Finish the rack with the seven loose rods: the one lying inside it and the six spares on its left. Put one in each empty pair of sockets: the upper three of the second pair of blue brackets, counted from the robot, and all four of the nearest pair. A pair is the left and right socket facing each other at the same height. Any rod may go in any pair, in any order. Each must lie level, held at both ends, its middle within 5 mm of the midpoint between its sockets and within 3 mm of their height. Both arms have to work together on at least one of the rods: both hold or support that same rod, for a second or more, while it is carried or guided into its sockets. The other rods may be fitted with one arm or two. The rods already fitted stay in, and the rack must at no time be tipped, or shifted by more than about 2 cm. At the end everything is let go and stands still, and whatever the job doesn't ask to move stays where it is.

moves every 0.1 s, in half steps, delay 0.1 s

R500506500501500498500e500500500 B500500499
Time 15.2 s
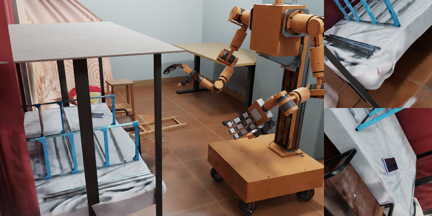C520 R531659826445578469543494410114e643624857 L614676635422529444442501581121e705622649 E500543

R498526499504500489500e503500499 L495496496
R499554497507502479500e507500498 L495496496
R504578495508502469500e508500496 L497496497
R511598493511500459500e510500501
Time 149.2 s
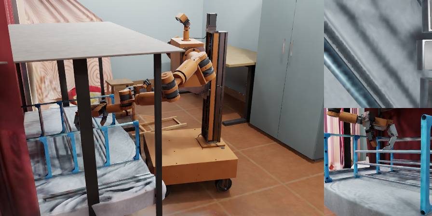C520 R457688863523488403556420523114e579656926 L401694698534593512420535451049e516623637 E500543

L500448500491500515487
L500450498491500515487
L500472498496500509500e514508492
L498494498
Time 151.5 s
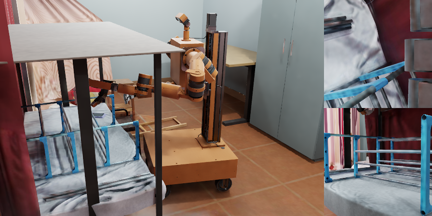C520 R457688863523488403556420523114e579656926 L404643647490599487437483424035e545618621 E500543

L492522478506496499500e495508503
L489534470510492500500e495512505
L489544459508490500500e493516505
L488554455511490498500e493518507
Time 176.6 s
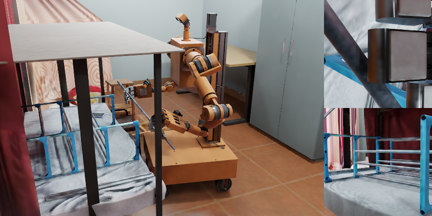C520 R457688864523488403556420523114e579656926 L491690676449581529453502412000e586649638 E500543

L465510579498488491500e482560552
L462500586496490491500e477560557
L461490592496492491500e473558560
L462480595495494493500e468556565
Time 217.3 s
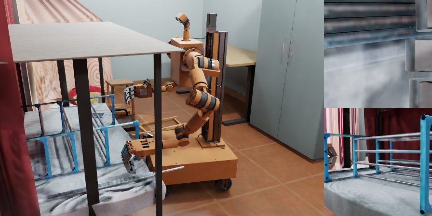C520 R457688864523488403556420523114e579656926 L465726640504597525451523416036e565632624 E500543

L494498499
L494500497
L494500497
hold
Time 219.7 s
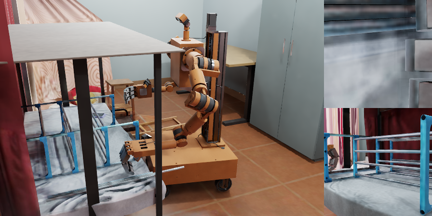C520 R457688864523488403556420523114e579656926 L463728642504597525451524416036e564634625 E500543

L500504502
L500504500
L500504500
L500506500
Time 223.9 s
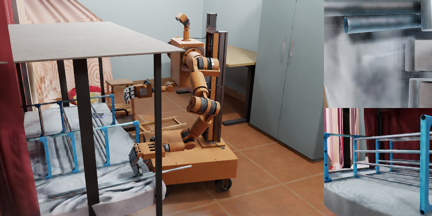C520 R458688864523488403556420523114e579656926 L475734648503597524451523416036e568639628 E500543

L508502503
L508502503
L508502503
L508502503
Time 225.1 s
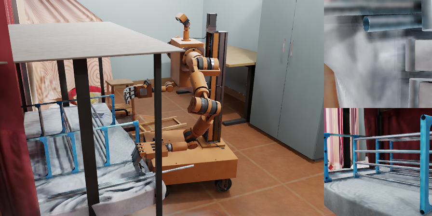C520 R458688864523488403556420523114e579656926 L479735649503597524451523416036e569639628 E500543

L506500501
L506502503
L506502503
hold
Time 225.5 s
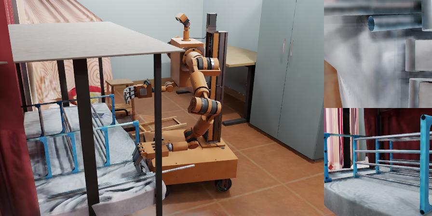C520 R458688864523488403556420523114e579656926 L480734650503597524451523416036e569638628 E500543

hold
hold
hold
L500500500
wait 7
L500470500
L500440500
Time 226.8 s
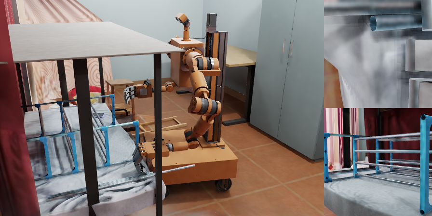C520 R458688864523488403556420523114e579656926 L480734650504597525451524416036e569638627 E500543

L509458506
L518482511
L520490514
L519490516
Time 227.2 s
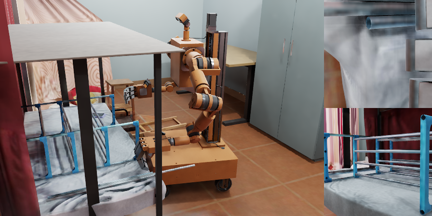C520 R458688864523488403556420523114e579656926 L483727652504597525451524416036e570632624 E500543

L522492514
L522492514
L518492513
L514492511
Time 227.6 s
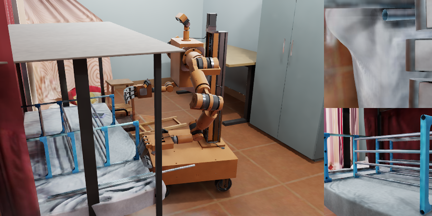C520 R458688864523488403556420523114e579656926 L487725655504597525451524416036e571631624 E500543

L513494508
L513494508
L513494508
L513494508
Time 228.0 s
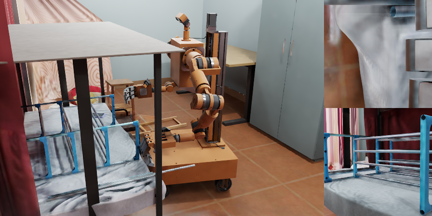C520 R458688864523488403556420523114e579656926 L490724658504597525451524416036e572630624 E500543

L511494508
L509496508
L507496505
L507496505
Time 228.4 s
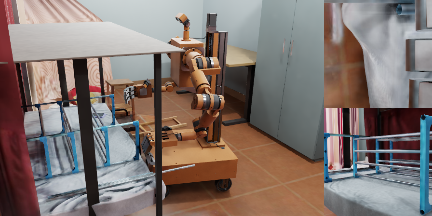C520 R458688864523488403556420523114e579656926 L492723659504597525451524416036e572630624 E500543

L507496505
L508496503e490498498
L506496503e488498498
L501496504
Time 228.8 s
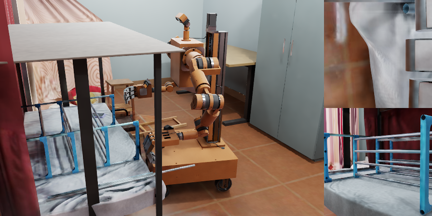C520 R457688864523488403556420523114e579656926 L495722661505597525451524416036e572629624 E500543

L502498502
L504498503
L504498503
L502498502
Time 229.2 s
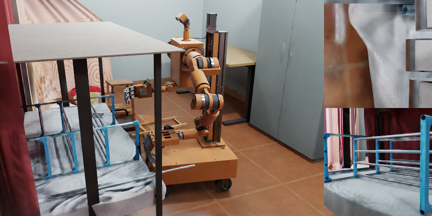C520 R457688864523488403556420523114e579656926 L495721661504597525451524416036e572629624 E500543

L504498503
L504496503
L504498501
L504498501
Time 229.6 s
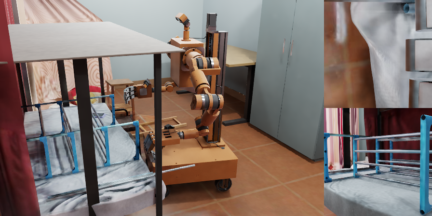C520 R457688864523488403556420523114e579656926 L496721661504597525451524416036e572629624 E500543

L502498502
L502498502e488500498
L504498503e488500498
L501496504
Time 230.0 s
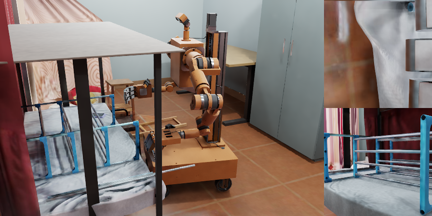C520 R457688864523488403556420523114e579656926 L497721663505597525451524416036e571629623 E500543

hold
hold
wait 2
L490500488497494504500e499510504
L470502462492476509500e495534513
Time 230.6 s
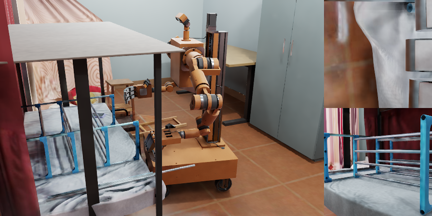C520 R457688864523488403556420523114e579656926 L497721662504597525452523416036e570631624 E500543

L458506429485454514500e489564528
L464512406483436513500e484584544
L490520399484420507500e481594558
L532534414488412498500e477596569
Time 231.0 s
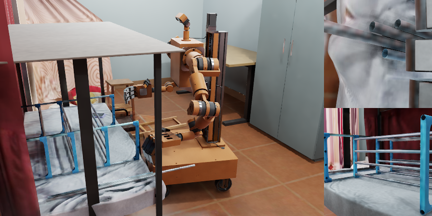C520 R457688864523488403556420523114e579656926 L490722645489599511486509401036e568644631 E500543

L569546444492414488500e474590575
L588548477497422481500e477574571
L583540503504440480500e481554560
L555526512505464487500e489530537
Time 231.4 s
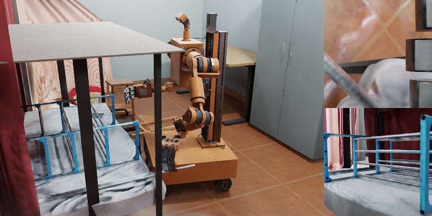C520 R457688864523488403556420523114e579656926 L505731635497600499545501411036e563661645 E500543

L521510508501486496500e495512515
hold
hold
hold
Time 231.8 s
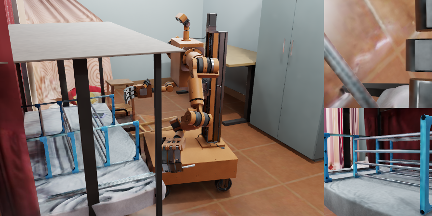C520 R457688864523488403556420523114e579656926 L510733636501600500555500416036e562664649 E500543

hold
L500506500
L500510500
L500512500
L500510500
L500510502e517506509
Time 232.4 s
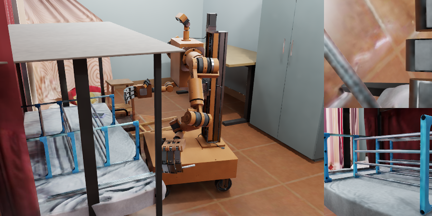C520 R457688864523488403556420523114e579656926 L509735636500600500555500416036e562665650 E500543

L500508502e519508510
L502508502
L502506500
L500506500
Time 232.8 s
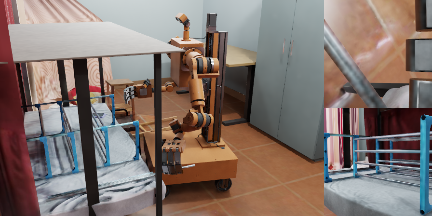C520 R457688864523488403556420523114e579656926 L509737636500600500555500417036e564666652 E500543

L500506500
L500506502
L500504500
L502504500e515504505
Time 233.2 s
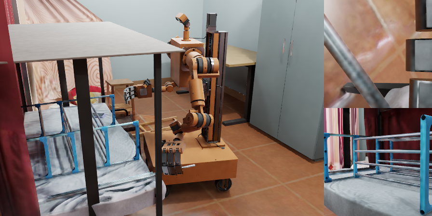C520 R457688864523488403556420523114e579656926 L509738636500600500555500417036e564667653 E500543

L502504500e517504507
L500506502
L500506500
L500504500
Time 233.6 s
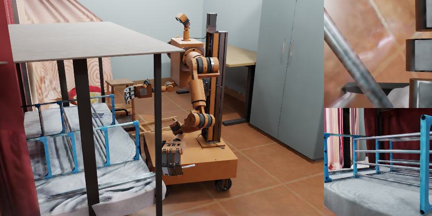C520 R457688864523488403556420523114e579656926 L509739636500600500555500417036e566668654 E500543

L500504502
L500506502
L500504500
L500502500500502500467
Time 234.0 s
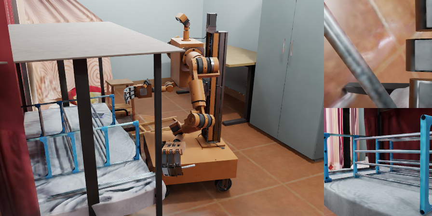C520 R457688864523488403556420523114e579656926 L509740636500600500555500417036e566668655 E500543

L500500500500502500467
hold
hold
hold
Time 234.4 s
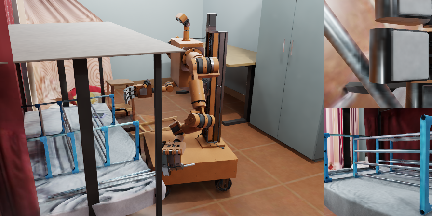C520 R457688864523488403556420523114e579656926 L509740636500600500554500416000e566668655 E500543

hold
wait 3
L500480500
L500460500
L500434500497500508500
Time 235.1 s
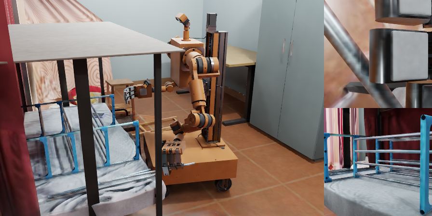C520 R457688864523488403556420523114e579656926 L510738637501600500554500416000e567667653 E500543

L500414500495500515500
L500448498496500509500
L498488498e512500502
Le511504506
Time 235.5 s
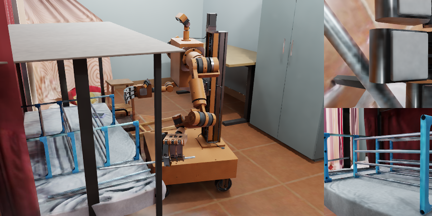C520 R457688864523488403556420523114e579656926 L510725636494600497554501416000e567664648 E500543

hold
hold
hold
hold
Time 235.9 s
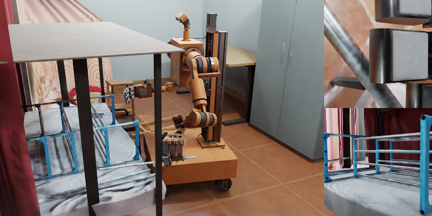C520 R458688864523488403556420523114e579656926 L510725636495600497554500416000e568664649 E500543

L500498502499502504500e506502501
L496490509500506510500e517502505
L494480519499512518500e535502508
L492468531497518528500e550504513
L494456542496524534500e560500517
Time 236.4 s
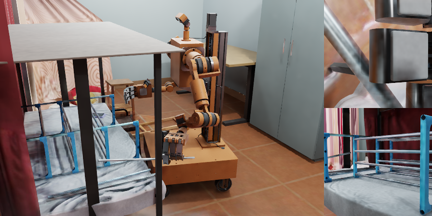C520 R458688864523488403556420523114e579656926 L508722639484599497548505413000e573664650 E500543

L497442552497528538500e568496517
L501432559497528538500e574492520
L507424564497530538500e574488520
L510420567497530536500e572482517
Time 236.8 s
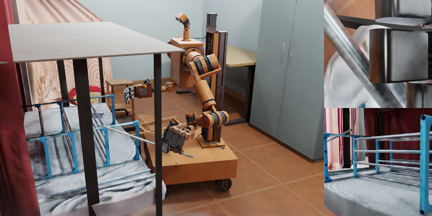C520 R458688864523488403556420523114e579656926 L507709650456590501526514405000e587663654 E500543

L513422563499528530500e564480516
L514432557499524526500e552480514
L514448545498518520500e539484511
L511468526498512510500e523490506
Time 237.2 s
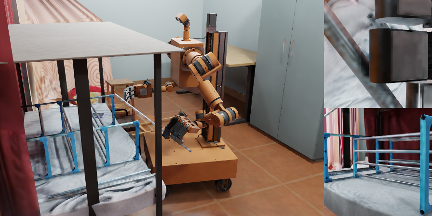C520 R458688864523488403556420523114e579656926 L509693663438578511504517402000e599659657 E500543

L504488511499504504500e510494502
L501498504
hold
hold
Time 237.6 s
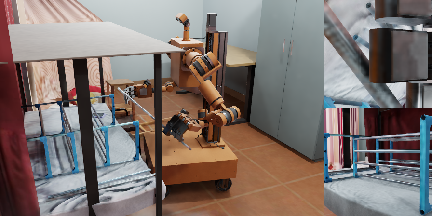C520 R458688864523488403556420523114e579656926 L510691666437576513501517401000e601659658 E500543

hold
L483506523497510495500e493500495
L446522582487534483500e472508487
L419536644474558475500e449514480
L423540675462570477500e437516476
L449536663459564482500e441512479
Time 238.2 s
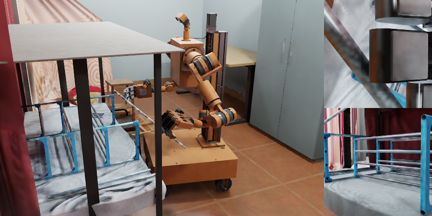C520 R457688863523488403556420523114e579656926 L499697687453586518473505404000e596660656 E500543

L475522609469542490500e460506486
L492506543488518498500e483502493
L499500506
hold
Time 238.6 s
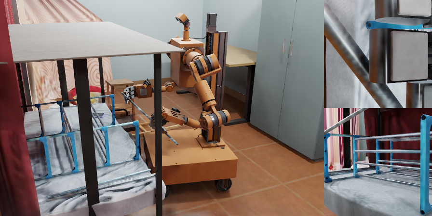C520 R457688864523488403556420523114e579656926 L494701706463592513449492415000e588662653 E500543

hold
hold
L493508505500502498500e494502501
L472526511498508491500e477504494
L446550518495514485500e454504485
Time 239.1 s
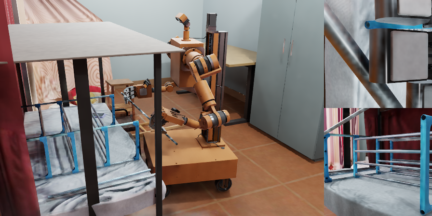C520 R457688864523488403556420523114e579656926 L492702707465593513447492415000e586662652 E500543

L429570523492520478500e433504479
L416580523491526474500e418498472
L413580520489528471500e410490469
L414576512489526470500e408482470
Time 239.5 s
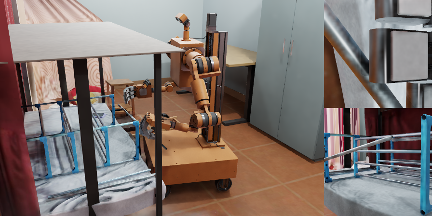C520 R457688863523488403556420523114e579656926 L477718712483598512433498426000e572662648 E500543

L424566506491524470500e414476471
L435552502493522472500e422470473
L446536496496518477500e435470478
L460522495497512483500e452474483
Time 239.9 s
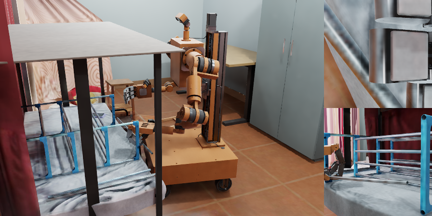C520 R457688863523488403556420523114e579656926 L462731713507600507422510438000e555657642 E500543

L476510496498506489500e471484491
L492502499e489494496
hold
hold
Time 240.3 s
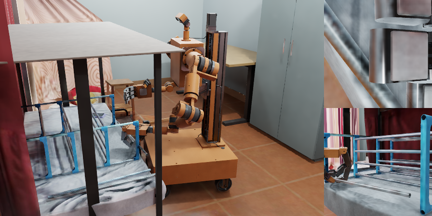C520 R457688864523488403556420523114e579656926 L458734713514599505420514442000e549654640 E500543

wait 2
L494506501
L490510500
L488510498
L490510500
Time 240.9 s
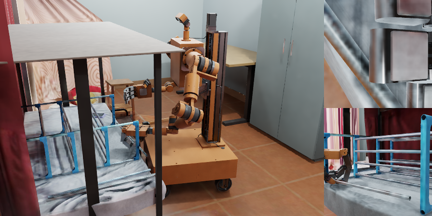C520 R457688864523488403556420523114e579656926 L457735712514599505420515442000e548654640 E500543

L490508498498502500500
L492508499
L492506500
L494506501
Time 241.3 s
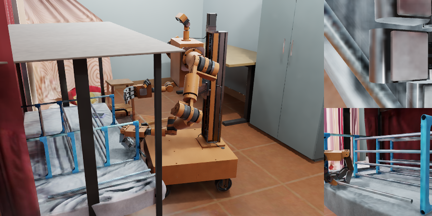C520 R457688864523488403556420523114e579656926 L455737711515599504420514442000e547655641 E500543

L494504501
L494504499
L494504499
L496504501
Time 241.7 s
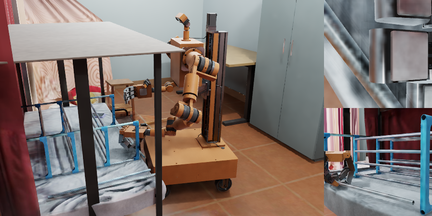C520 R457688864523488403556420523114e579656926 L454738711515599504420514442000e547656642 E500543

L498502502
L498502502
L497500504
L497500504
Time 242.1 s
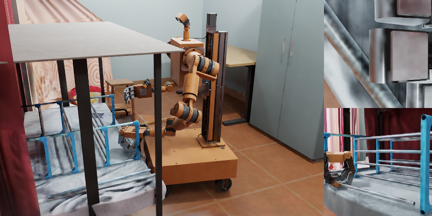C520 R457688864523488403556420523114e579656926 L453739712515599504420514442000e546656643 E500543

L495500503
L497500506
L497500506
L497500504
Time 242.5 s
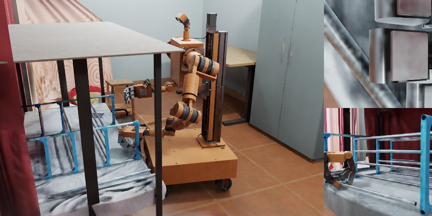C520 R457688864523488403556420523114e579656926 L453739712514599504420514442000e546657643 E500543

L497500504500502500500
L497500504
L497500504
hold
